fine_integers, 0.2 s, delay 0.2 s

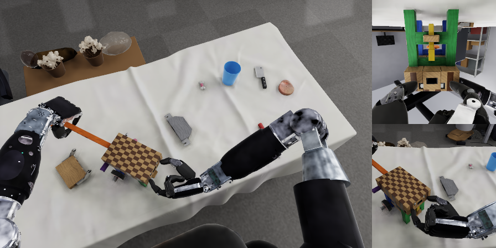R 318 -9 107, 76 65 0, -65 76 0, 51, tips 28 5 146, 17 77 143, 2 26 75, -14 30 76, -32 34 79. L 553 185 105, 12 10 -99, 65 -76 0, 15, tips -16 29 139, -5 68 135, 6 33 70, 22 35 69, 39 39 70. Camera 125 -7 764, 41 -18 -89, -39 -92 1
31801,-927,10743,-5528,14985,5595,5067,2770,468,14575,1709,7652,14261,179,2637,7458,-1442,2967,7612,-3174,3353,7875,55255,18483,10531,-28912,-10668,-2327,1490,-1553,2852,13889,-500,6768,13468,569,3304,6954,2209,3455,6863,3873,3878,6950

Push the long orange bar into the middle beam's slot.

31818,-950,10760,-5514,14997,5595,5773,2768,502,14572,1707,7627,14261,179,2637,7457,-1442,2967,7611,-3174,3353,7874,54600,18010,10477,-28910,-10654,-2323,0,-1553,2815,13901,-500,6768,13468,569,3305,6953,2208,3457,6856,3873,3878,6949
